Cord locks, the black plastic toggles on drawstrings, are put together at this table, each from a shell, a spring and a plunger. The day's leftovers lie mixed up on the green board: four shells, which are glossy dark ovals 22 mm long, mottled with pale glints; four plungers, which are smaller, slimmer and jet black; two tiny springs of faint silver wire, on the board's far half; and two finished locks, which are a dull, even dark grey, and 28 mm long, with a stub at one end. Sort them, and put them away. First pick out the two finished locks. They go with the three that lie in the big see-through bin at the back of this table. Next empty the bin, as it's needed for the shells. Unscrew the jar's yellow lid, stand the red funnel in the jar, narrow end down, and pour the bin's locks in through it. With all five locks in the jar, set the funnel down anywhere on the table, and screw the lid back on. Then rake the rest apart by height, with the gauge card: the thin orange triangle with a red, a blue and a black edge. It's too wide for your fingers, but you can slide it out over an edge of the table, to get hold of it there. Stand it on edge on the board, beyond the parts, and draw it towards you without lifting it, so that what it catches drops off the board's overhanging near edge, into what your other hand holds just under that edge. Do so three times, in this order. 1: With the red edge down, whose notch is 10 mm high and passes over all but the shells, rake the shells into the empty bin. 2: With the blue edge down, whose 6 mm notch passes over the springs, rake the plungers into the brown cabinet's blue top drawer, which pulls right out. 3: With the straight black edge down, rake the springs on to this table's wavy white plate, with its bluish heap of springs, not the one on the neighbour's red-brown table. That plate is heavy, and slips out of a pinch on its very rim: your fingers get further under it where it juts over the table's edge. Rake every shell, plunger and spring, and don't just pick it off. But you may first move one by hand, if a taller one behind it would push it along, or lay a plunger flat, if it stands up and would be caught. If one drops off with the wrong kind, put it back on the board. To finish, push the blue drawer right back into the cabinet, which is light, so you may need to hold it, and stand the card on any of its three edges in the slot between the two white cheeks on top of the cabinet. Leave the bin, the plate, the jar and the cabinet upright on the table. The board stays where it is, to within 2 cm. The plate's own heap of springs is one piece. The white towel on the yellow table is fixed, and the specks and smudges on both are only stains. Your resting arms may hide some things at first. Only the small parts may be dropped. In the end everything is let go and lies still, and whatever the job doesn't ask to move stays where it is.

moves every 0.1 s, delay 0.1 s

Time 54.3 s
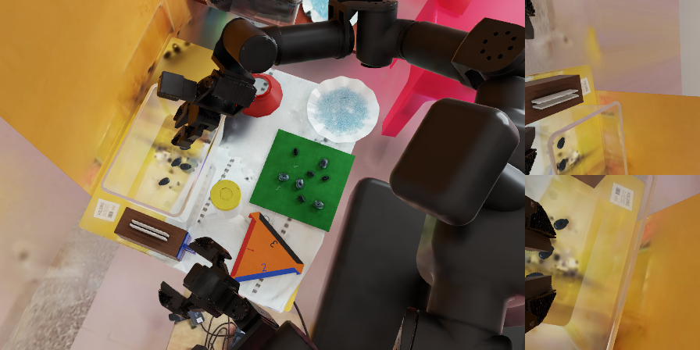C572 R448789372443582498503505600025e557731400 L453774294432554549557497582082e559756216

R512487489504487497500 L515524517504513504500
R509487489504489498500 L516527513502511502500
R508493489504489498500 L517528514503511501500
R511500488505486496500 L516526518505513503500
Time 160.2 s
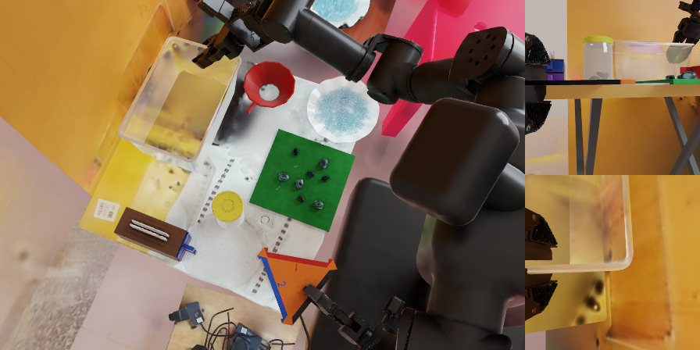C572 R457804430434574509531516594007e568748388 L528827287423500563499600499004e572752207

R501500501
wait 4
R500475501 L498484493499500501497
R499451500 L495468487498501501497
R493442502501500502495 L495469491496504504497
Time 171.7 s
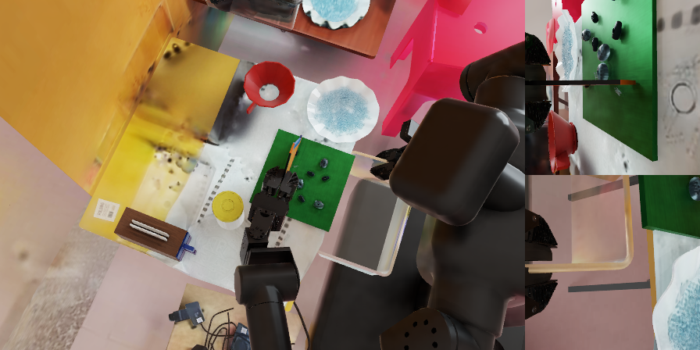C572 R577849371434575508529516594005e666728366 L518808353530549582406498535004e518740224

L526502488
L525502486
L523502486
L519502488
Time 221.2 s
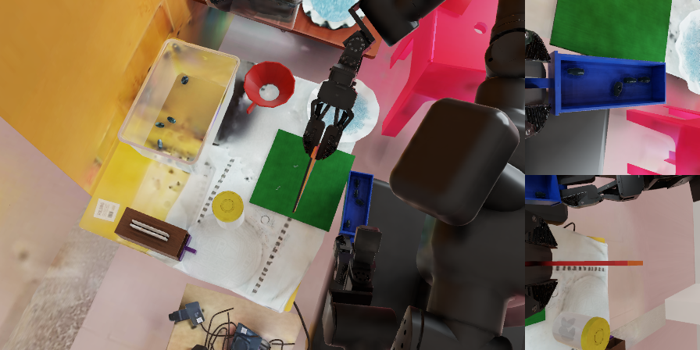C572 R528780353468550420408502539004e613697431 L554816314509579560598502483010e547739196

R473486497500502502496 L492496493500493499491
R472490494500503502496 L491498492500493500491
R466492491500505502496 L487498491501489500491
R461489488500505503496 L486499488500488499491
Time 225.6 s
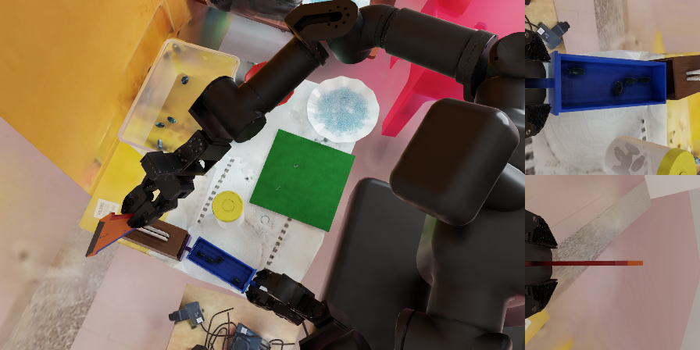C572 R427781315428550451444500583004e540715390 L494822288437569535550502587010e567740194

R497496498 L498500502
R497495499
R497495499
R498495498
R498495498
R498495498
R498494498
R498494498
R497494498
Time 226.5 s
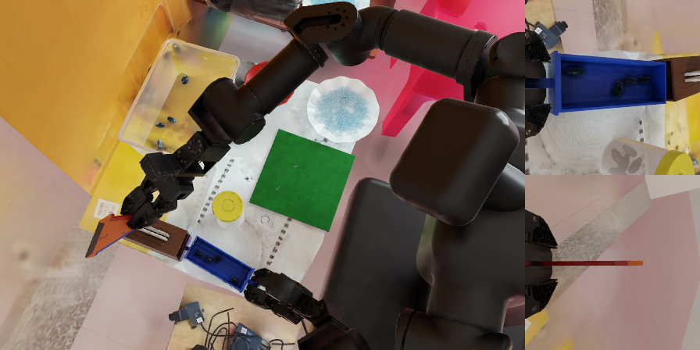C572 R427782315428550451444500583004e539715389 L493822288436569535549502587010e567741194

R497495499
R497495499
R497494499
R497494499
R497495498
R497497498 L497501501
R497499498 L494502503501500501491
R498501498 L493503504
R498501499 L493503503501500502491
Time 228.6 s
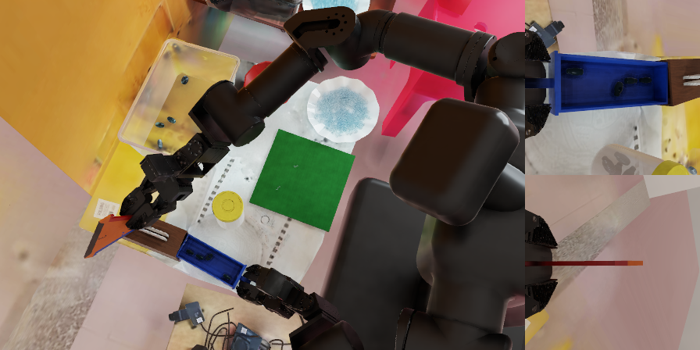C572 R426784315428549451444500583004e539717388 L488823291436570532546501589010e565745199

L499488507497496494491
L499488507497496494491
L499491505499497497491
L496493505500498498491
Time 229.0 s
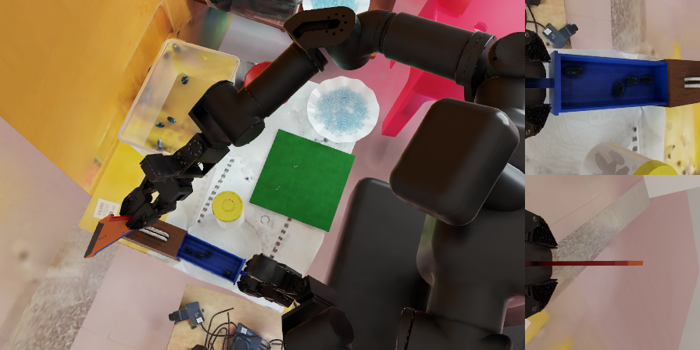C572 R426783315428549451444500583004e539717388 L489819293441577525541501591010e563749203

L495494505499498498491
L494494505
L494496504
L493497504500499499491
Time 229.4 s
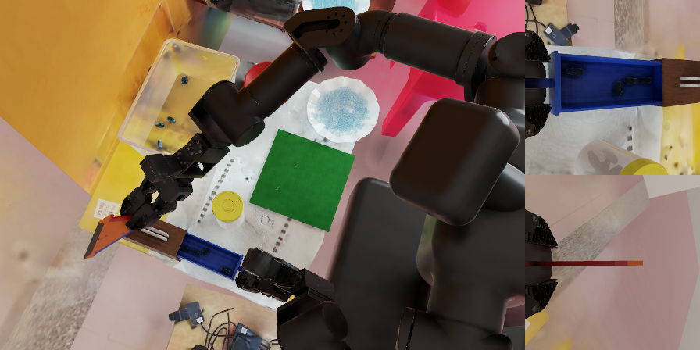C572 R426783315428549451444500583004e539717388 L488818295443579523539501592010e562751206

L492497504
L493498504
L496499502
hold
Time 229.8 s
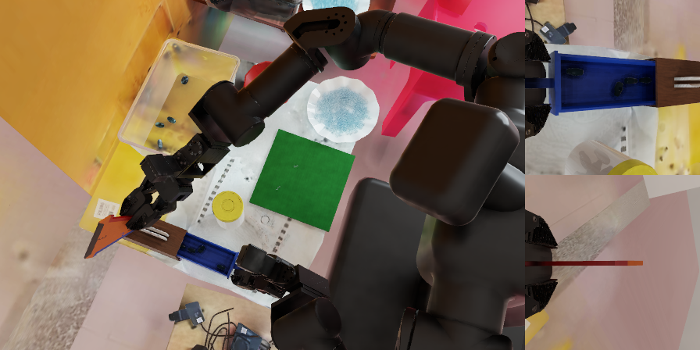C572 R426783315428549451444500583004e539717388 L485817296443579523538501592010e560752208

hold
hold
L497498501500500500507
L495498502
L491498503
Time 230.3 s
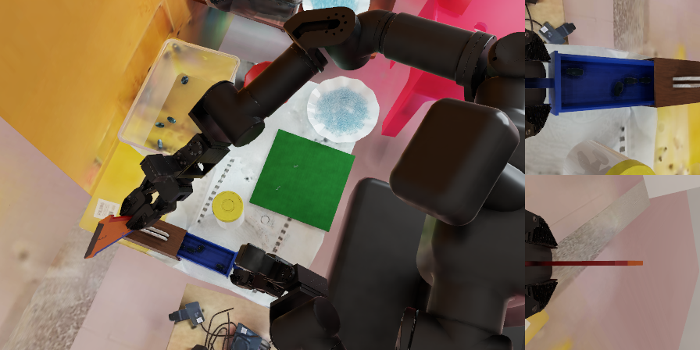C572 R426783315428549451444500583004e539717388 L484817297443579523538501592010e559752209

L490499503
L486499505
L484500506
L479500508
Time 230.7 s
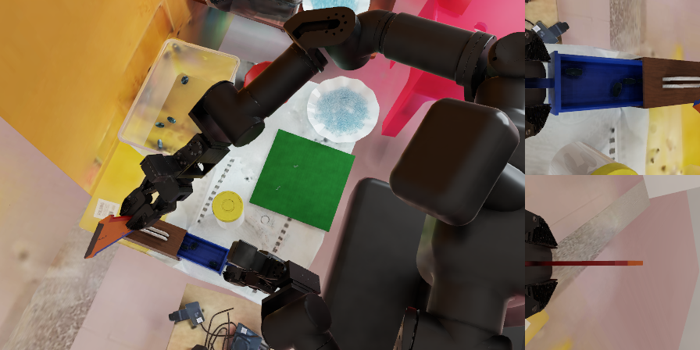C572 R426783315428549451444500583004e539717388 L480816298443579523538501592010e556753212

L476500510
L471500512
L469500513
L478500509
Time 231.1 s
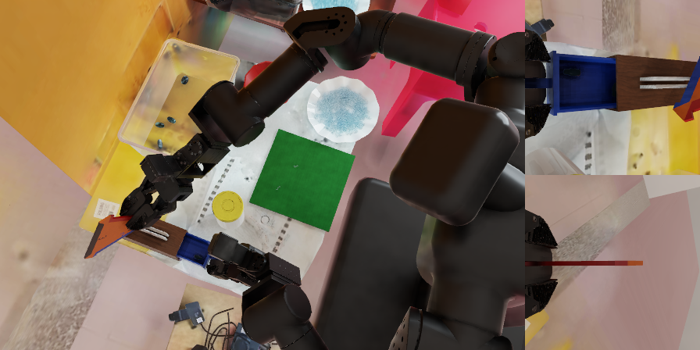C572 R426783315428549451444500583004e539717388 L469816302443579523538501592010e549755218

L483501507
L484502507
L484501507
L487502505
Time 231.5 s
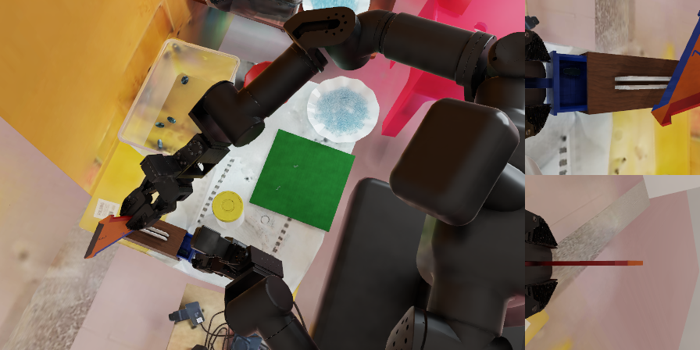C572 R426783315428549451444500583004e539717388 L461816306443579523538501592010e544756223

L493502503
L495502502
L495502503
L495502503
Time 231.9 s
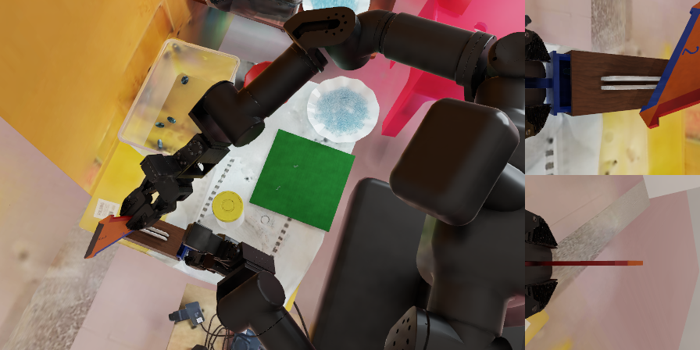C572 R426783315428549451444500583004e539717388 L457816307443579523538501593010e541755225

L495502502
L495502502
L495502503
L496502502
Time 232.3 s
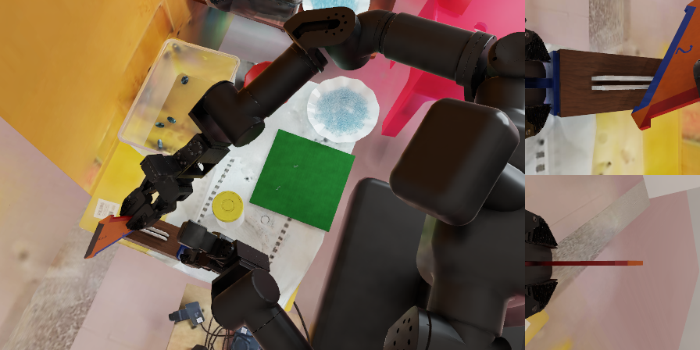C572 R426783315428549451444500583004e539717388 L455816308443579523538501593010e539755227

L499502501499500500519
L501502500499500500519
L501502499500500500515
L501502498500500500506
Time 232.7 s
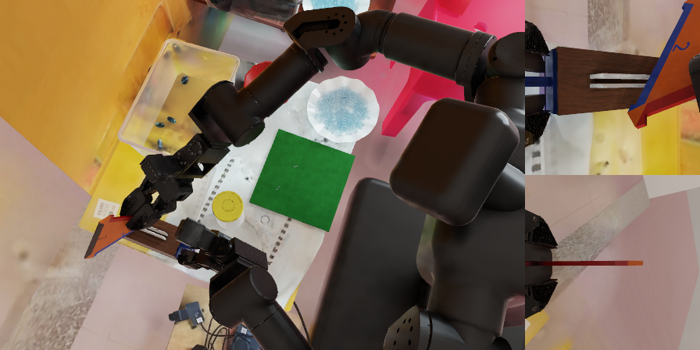C572 R426783315428549451444500583004e539717388 L454816309443579523538501592025e538755228

L501502498
L501502498
L501502499
L501502499
L501502499
L501502499
L501502499
L501502499
L501502499
L501502499
hold
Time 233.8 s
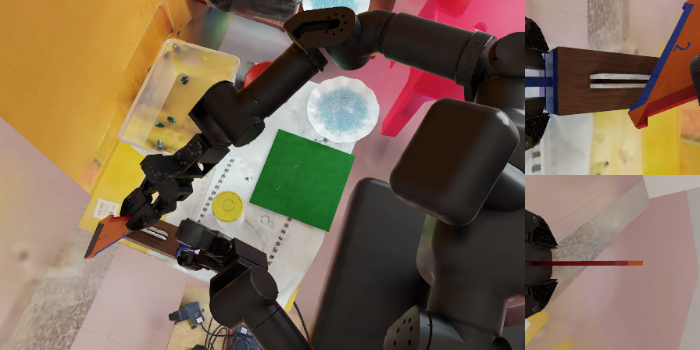C572 R426783315428549451444500583004e539717388 L454816309443579523538501592028e539755228

hold
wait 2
R500488500 L507491497
R500477500 L513481494
R505470506504497504496 L515477495501502500500
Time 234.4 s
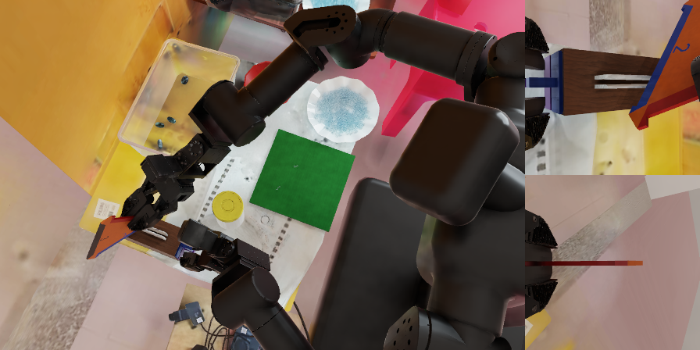C572 R427783315429550451444501583004e540715390 L456815308443579523538501592028e539755226

R511468512507493507496 L515479495501504500500
R520478517509490509496 L513485496501507501500
R525483517510488510496 L511489499502509502500
R528487516511487510496 L510491499502509501500
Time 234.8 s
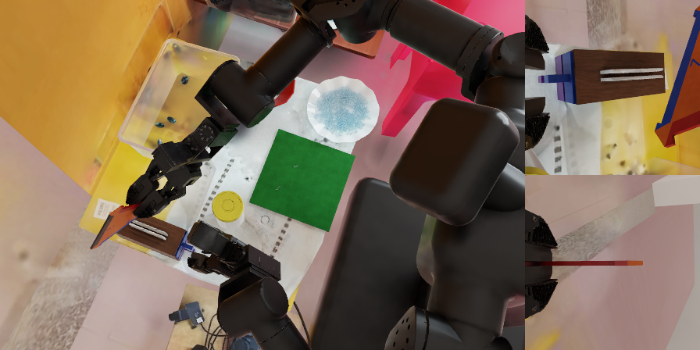C572 R433773321429549449436486576004e543709400 L462808307444578529545499589028e541753220

R527485516511487510496 L511491499502510501500
R527485516510487510496 L511491500503510501500
R526485517510488510496 L510492499502509502500
R527485517511488510496 L510491499502509502500
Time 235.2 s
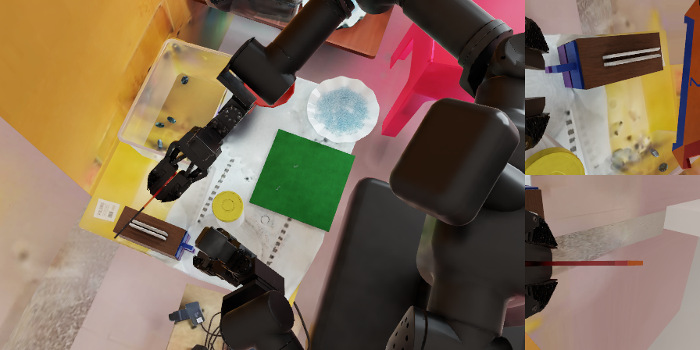C572 R445769328432548444427465558004e551702411 L467804307448576539557497582028e541749212

R527484517511487510496 L510491500502510502500
R526485517510487510496 L510492500502510501500
R526486518510488510496 L511492500503510501500
R526488517510488510496 L511492500503509502500
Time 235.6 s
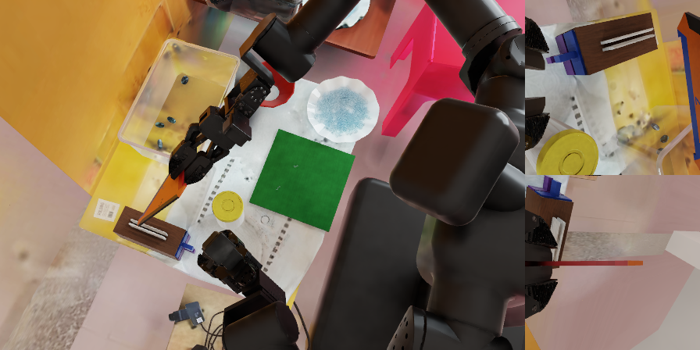C572 R457765336437548439424446537004e561696419 L471801308453574549569495573028e541744205

R525488516510488511496 L512493499502509502500
R524490516510488511496 L512493500502510501500
R524492516510488511496 L511492500502510501500
R522494515509488511496 L511492500502510501500
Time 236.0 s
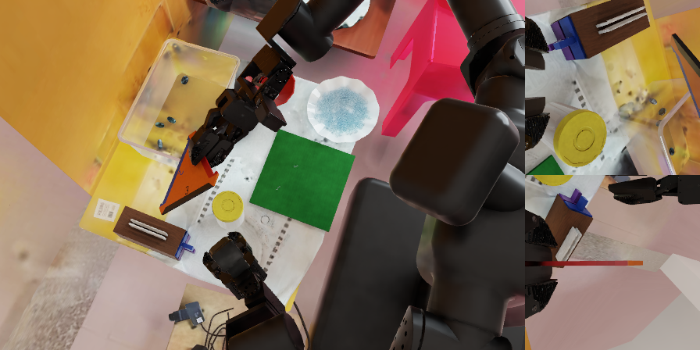C572 R468762343440548436429431514004e571693425 L476798308460571558578494562028e541738199

R521496515509488511496 L512492500502510501500
R520498515509488512496 L511492500502509502500
R518500516509488512496 L511492500502509502500
R517502515508489512496 L512493500502510501500
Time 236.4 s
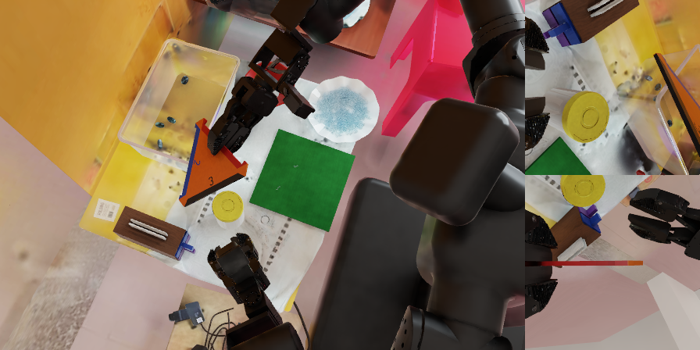C572 R477762349445548432441420490004e579691429 L480795308467568565586494550028e540732194

R516502515508489513496 L511493500502510501500
R517503515508489513496 L510493502503510501500
R516503515508489512496 L511494503503510501500
R516503515508489512496 L509496503502509501500
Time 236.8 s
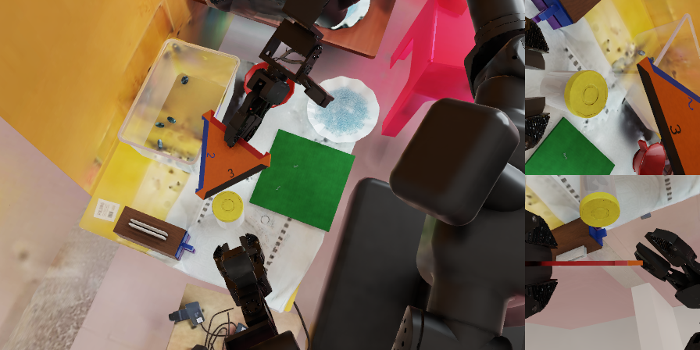C572 R485765354449547428460413471004e584691430 L485792309476565572593493536028e539728191

R516502514508488513496 L508497503502509501500
R516503514508488513496 L507496506502509502500
R516503514508489512496 L506497507502509502500
R516503515508489512496 L505498509503509501500
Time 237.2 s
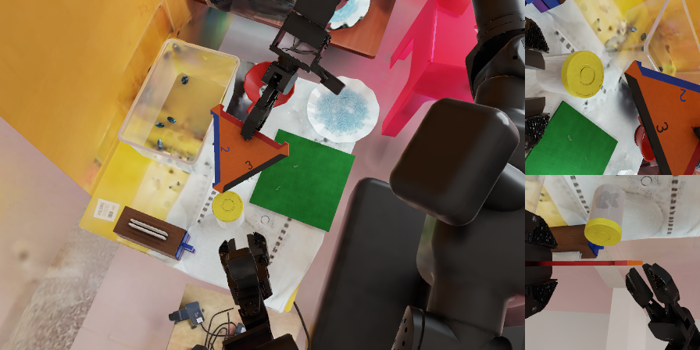C572 R493768360453547425484412455004e588691431 L489791311486562577597494523028e539726190

R517503514507488513496 L504499510503509501500
R517503513507488512496 L504499512502509501500
R517503513508489512496 L504498513502510502500
R515503511508489513496 L503498514503510502500
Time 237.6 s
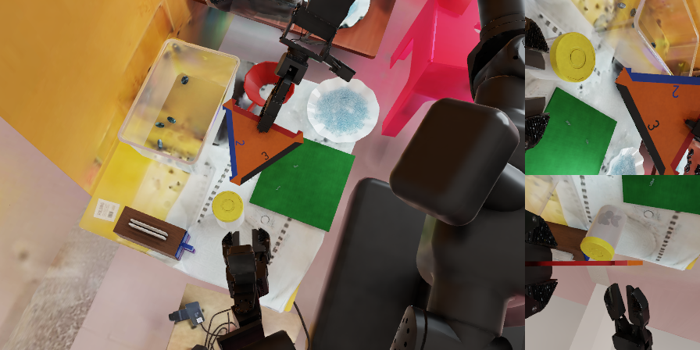C572 R501771366458548423508418444004e593691432 L492791315496560580599495509028e537728192

R514504510507489513496 L503499513503509501500
R512505507507489513496 L504500513503509501500
R510506505507489513496 L504499514503509501500
R508507501506489514496 L504499514503509501500
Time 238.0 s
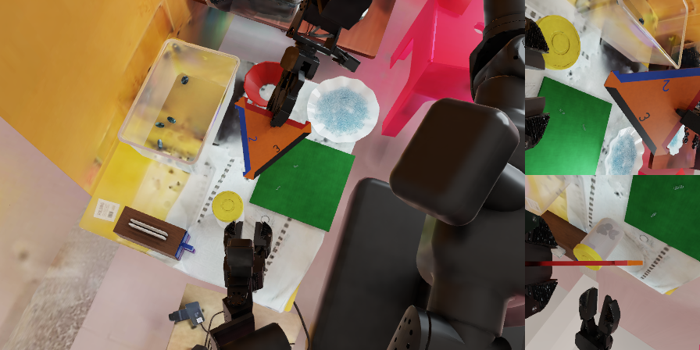C572 R507774370462550422534429438004e598692432 L494791320507557582600496494028e534732196

R507509500506489514496 L503499514503509502500
R506511498506489514496 L503499513503509502500
R503511497506490514496 L504499513503510501500
R503511496506490514496 L504499513503510501500
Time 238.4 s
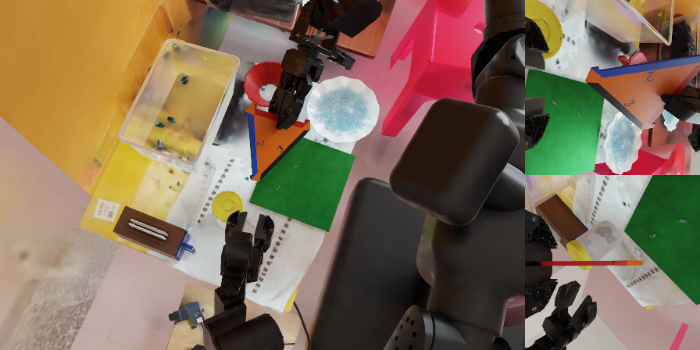C572 R509778370464550421558445439004e599694432 L497791325518554582598499480028e532735201

R503511496506489514496 L503499514503509501500
R502512496506489514496 L503499514502509501500
R502512496506489514496 L504499514502509502500
R503513497506490514496 L501498509502505502500
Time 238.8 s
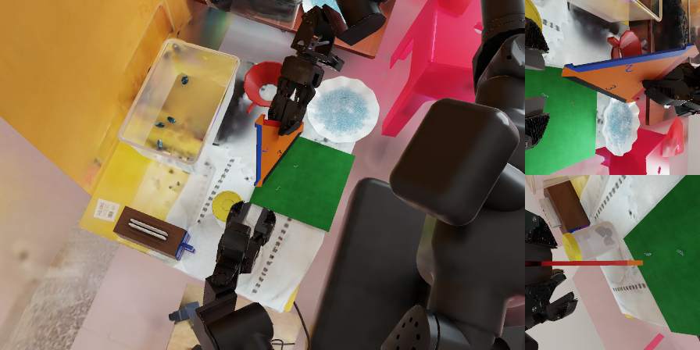C572 R510783368466550420577465446004e597696432 L499791330529551581594501466028e529738207

R502513497506490514496 L500499504
R502513497506489514496
R501513497506489514496
R501523499505492511496 L503504510
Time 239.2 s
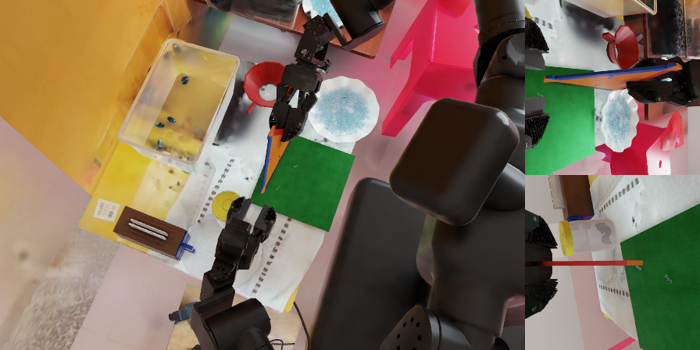C572 R511788367469550419590488458004e593700431 L499791331530551581593502464028e528739210

R501532500503494508496 L506510519
R502529501503496505496 L507509518
R501523502e485510494 L506509517
R499516502e487508495 L505510518
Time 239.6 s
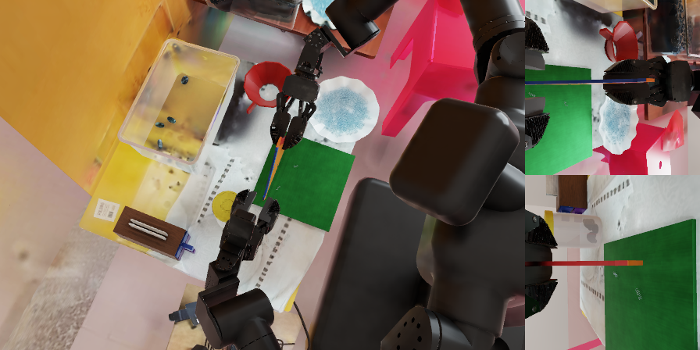C572 R512799366470551419594499465004e586706429 L501794337531551581593502463028e528742214

R499514501 L507510518e503512516
R498508502 L503505510
R499505501 L502503508
R498503501 L501504508
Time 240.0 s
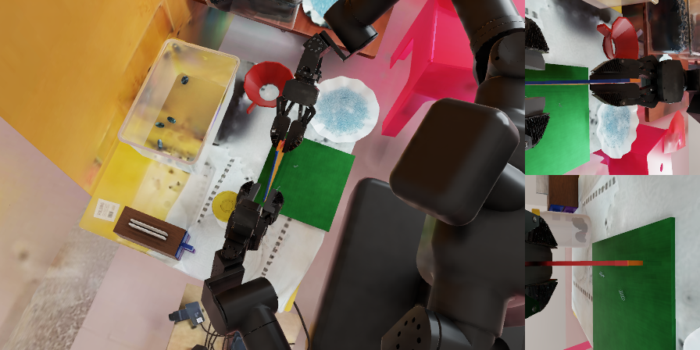C572 R512804366470551419594499465004e583708427 L504797342531551581593502463028e528746218

R498503501 L503504509
R497502501 L502504508
R497502500 L501504507
R497501500 L501503507
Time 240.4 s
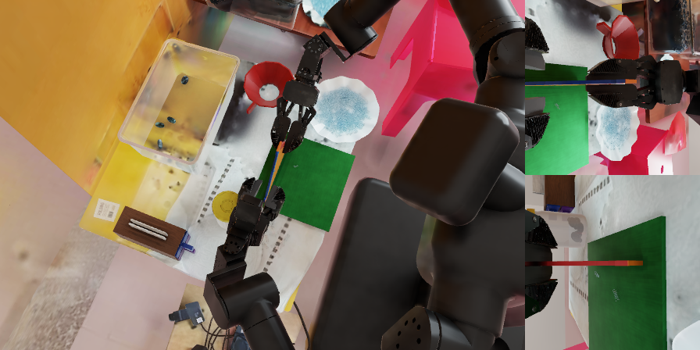C572 R512806366470551419594499465004e582709427 L505799345531551581593502463028e529747220

R497501500 L501503507
R497502501 L501502506
R498501501 L500501504
R498501501 L499499502
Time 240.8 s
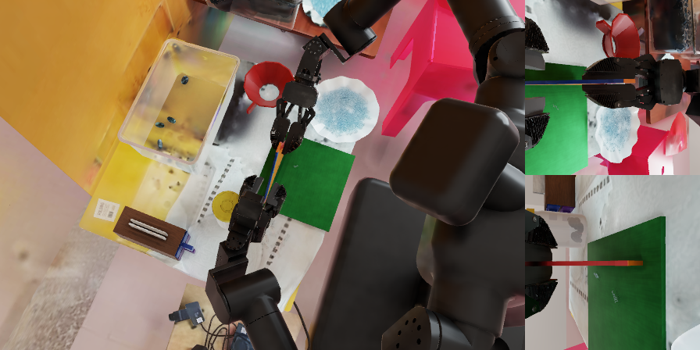C572 R512806366470550419594500465004e582710426 L505801347531551580593502463028e529748222

R498500501
R498500502
R498501502
R499500501
R499500501
R498500502
R498500502
R499500502
R499500502
R498500502
R498500502
R499500502 L503504506
R499500502 L505508512
R498500502 L505508509
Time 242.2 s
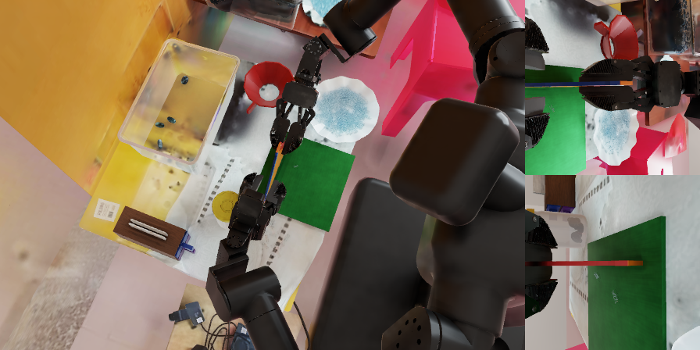C572 R512806366470550419594500465004e582710426 L505801349530551581593502464028e529748224

R498500502 L504507507
R499500502 L502508507
R499500502 L504507507
R498500502 L503505504
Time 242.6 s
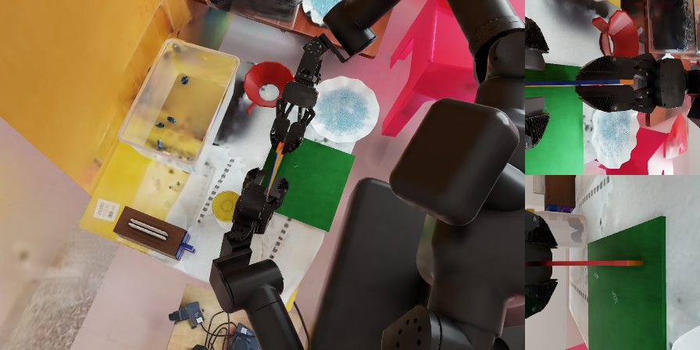C572 R512806366470550419594500465004e582710426 L507803353530550581593502464028e529750227

R498500502 L502505504
R499500502 L502506505
R499500502 L503506505
R498500502 L503505505
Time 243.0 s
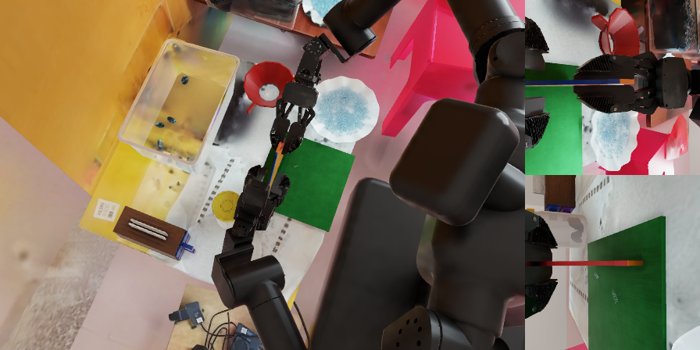C572 R512806366470550419594500465004e582710426 L508805355530551581593502464028e529751229

R498500502 L502504503
R499500502 L501503501500500500472
R499500502 L500503499500500500472
R498500502 L500502499500500500481
